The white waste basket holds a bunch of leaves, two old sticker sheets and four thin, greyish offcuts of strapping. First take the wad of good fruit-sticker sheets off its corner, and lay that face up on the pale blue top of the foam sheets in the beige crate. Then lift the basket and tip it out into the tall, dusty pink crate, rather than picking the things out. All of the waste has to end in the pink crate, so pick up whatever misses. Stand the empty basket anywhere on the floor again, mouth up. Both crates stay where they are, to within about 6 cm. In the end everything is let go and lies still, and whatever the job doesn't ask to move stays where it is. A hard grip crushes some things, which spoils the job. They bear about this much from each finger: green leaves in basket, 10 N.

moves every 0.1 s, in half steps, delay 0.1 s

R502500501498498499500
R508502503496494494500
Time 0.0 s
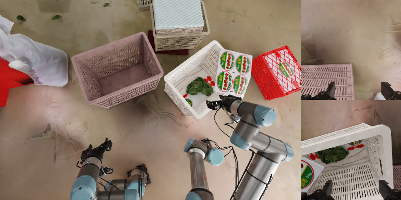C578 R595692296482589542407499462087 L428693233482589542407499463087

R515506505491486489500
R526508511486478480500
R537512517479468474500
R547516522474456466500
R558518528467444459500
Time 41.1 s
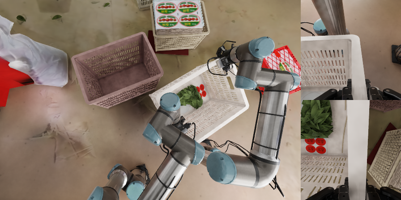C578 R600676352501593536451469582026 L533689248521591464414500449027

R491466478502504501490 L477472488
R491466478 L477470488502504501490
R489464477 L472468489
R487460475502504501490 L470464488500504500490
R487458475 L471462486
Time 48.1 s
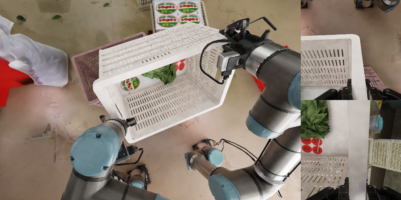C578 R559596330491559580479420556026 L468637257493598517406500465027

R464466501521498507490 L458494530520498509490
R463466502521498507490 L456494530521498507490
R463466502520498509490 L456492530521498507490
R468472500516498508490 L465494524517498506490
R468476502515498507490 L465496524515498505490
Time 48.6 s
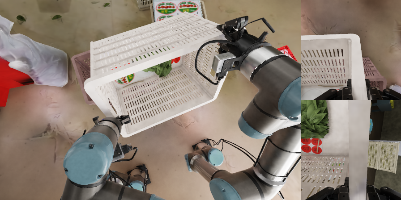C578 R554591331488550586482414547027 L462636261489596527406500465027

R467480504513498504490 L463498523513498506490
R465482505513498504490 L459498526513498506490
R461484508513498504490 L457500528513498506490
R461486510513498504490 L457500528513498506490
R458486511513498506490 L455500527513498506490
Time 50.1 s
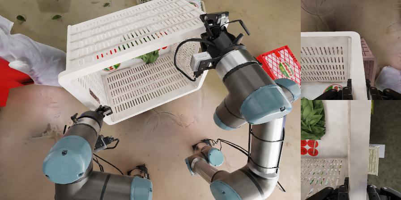C578 R538585335483532593487405530027 L443636272482588544407500462027

R466498512505500504490 L465506522506498502490
R466500512 L465506522
R466500512505500504490 L465508522503500503490
R463502515 L463510523
R461502516506500502490 L459510526503500503490
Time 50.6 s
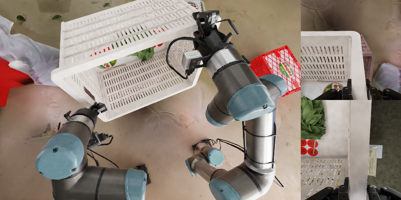C578 R532585337482529594489404527027 L437636276480586547408500462027

R459502516 L459512526
R458502518506498502490 L457512528504500501490
R458502518 L457512528506500502490
R456504517506498502490 L457512528
R466502512 L468508521
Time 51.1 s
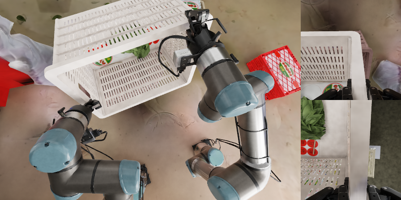C578 R526586340481526595489404525027 L431638279479585549408500462027

R466502512 L468510521
R466504514 L465510522504500501490
R463506515504500501490 L463512523
R461506516 L459512526
R458506518506500502490 L459514526504498501490
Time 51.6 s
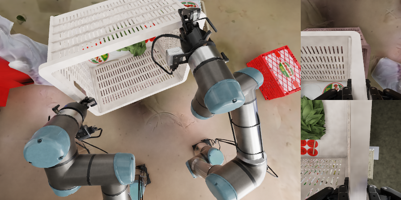C578 R522587342481525595490403523027 L426639282479584551408500462027

R458506518 L459514528
R458508519 L457514528504498501490
R458508519505500504490 L457514528
R468506514 L467512523
R468506513 L467512523503500503490
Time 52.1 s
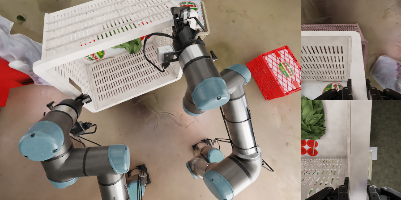C578 R516588345481522596491403521027 L420641286478582552408500461027

R468506513506500502490 L467512523
R466506514 L465514524505500504490
R463508515506498502490 L461516527
R461508516506498502490 L461516529506500502490
R461510516506498502490 L461516529506500502490
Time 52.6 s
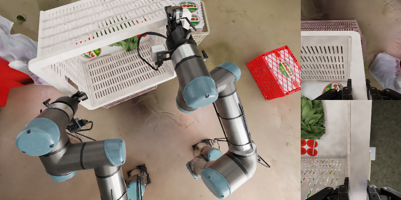C578 R511589347481520596492402519028 L415642289477581554408499461027

R461510516507498504490 L461516529506500502490
R461510516507500504490 L459516528506500502490
R469506511506500502490 L469514523
R472508509508500503490 L469516523506500502490
R474508508508500503490 L470516526508500503490
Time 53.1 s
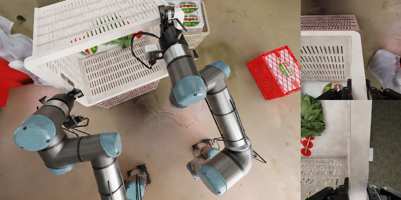C578 R506591349480517597493402516028 L409644293476579556408500461027

R473508510509498503490 L469518530509500505490
R472512509511498506490 L466518531511498506490
R472512509511498506490 L464520532511498506490
R470512509513498506490 L463520534511498506490
R470512509513498506490 L463520534511498506490
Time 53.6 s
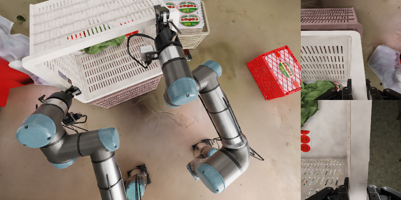C578 R503592351480512597495401511028 L405646297474576560408500461027

R470512509513500504490 L463520534511500506490
R475512504515500507490 L465520535515500507490
R480514502518500508490 L468520538516500508490
R485514499520500509490 L472520539520500509490
R489514496522498510490 L473520542522500510490
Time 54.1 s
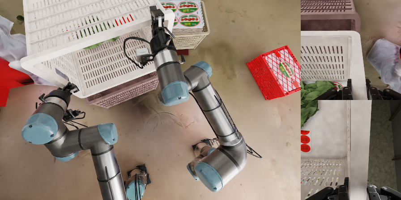C578 R500593352479505598498400505028 L400648302472571565408499461027

R491514495524498510490 L473518542522500510490
R491512495518498508490 L478514535518500508490
R494514492522498510490 L480514535520500509490
R498514489524500510490 L481514538524498510490
R500516487528500511490 L482514540528498511490
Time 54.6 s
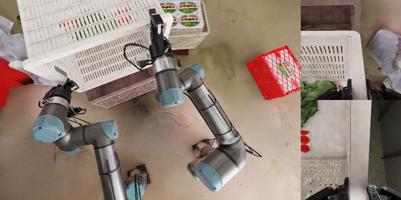C578 R499595352479493598503400494028 L397651308469562572408499461027

R503518486530500512490 L482514542530498512490
R504522480532500513490 L481514544532500513490
R508524477533500513490 L481512544533500513490
R507528473537500515490 L480512546535500516490
R506524477530498512490 L483510537530500512490
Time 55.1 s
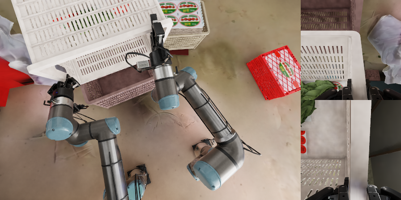C578 R500598349481475595510403477028 L394653315465547581408500461027

R506526475532498513490 L483508532532500513490
R507528473532498513490 L483506530532500513490
R508528469533498513490 L485504533533500515490
R506526475530500512490 L487504527530500512490
R507528473530500512490 L487502525529498514490
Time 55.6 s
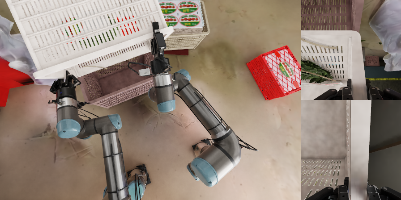C578 R501601345483458589516410461028 L391653320463530588408500461027

R508528471530500512490 L488500523530498512490
R508532469530500512490 L488500523530498512490
R508530469530500512490 L489500521530500512490
R508530471528500511490 L492498518528500511490
R507528473526500511490 L492498516526500511490
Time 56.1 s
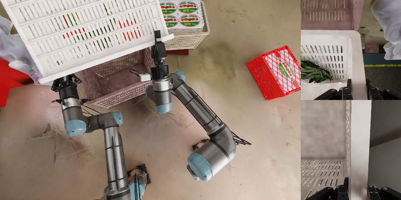C578 R503605341486444582522418447028 L390653323461513591408500461027

R506528475524498510490 L493498515524500510490
R505526479522498510490 L494498513522500510490
R504524480520498509490 L494498511520500509490
R504522482519500506490 L494498511518500508490
R503520486515500505490 L495500509515500507490
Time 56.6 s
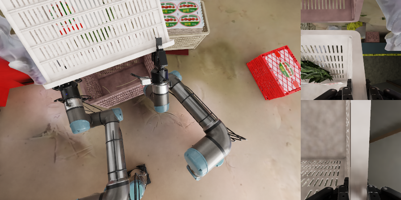C578 R505608337489434574526426438028 L389652325461501592408500461027

R503518486513500504490 L496500507513500506490
R502516488511500504490 L496498505511500506490
R502514488511500504490 L496496505511500504490
R501512490511500504490 L496496505511500504490
R501512492509500503490 L496496505509498503490
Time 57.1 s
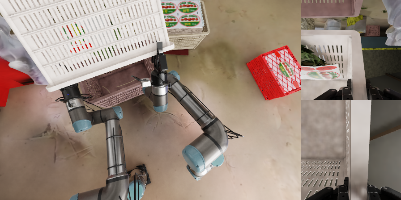C578 R506611335492428569528432433028 L389652326461492592408500461027

R501510492509500503490 L497496503509498503490
R500510494508500503490 L497498503508498503490
R500510494508500503490 L497498503508500503490
R500510494506500502490 L499498504506500502490
R499508496506500502490 L499498504506500502490
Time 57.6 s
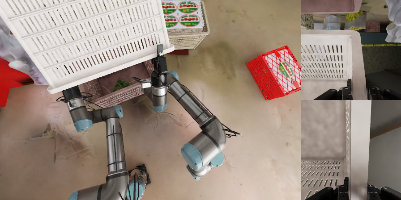C578 R506613334493425566529436429028 L388652327461487591408500460027

R499508496 L499498504506500502490
R499508496506498502490 L497498503506500502490
R499508496 L497498503505500504490
R499508496506498502490 L497498503505500504490
R499508496506500502490
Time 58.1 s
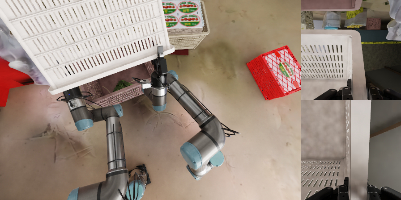C578 R506613333494423564530438428028 L388651327461484591408500461027

R499508496506500502490 L497500501504500501490
R499508496506500502490 L497500501504500501490
R499506496506500502490
R499506497
R499504497
